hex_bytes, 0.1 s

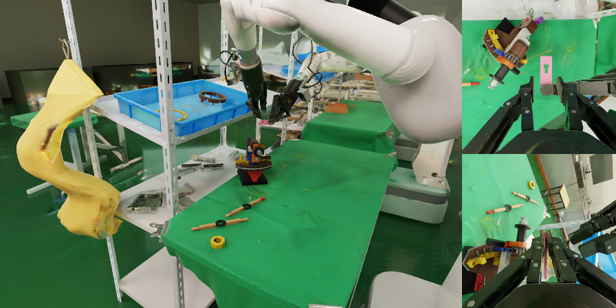R 161 264 1056, -52 49 -69, -54 -82 -18, 4. L 116 224 1048, 24 80 55, 51 -58 63, 35. Camera 551, 0 35 94, 100 0 0

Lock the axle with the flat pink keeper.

7BE7FC7EB7717C38BBFFF8008008008008008009BF
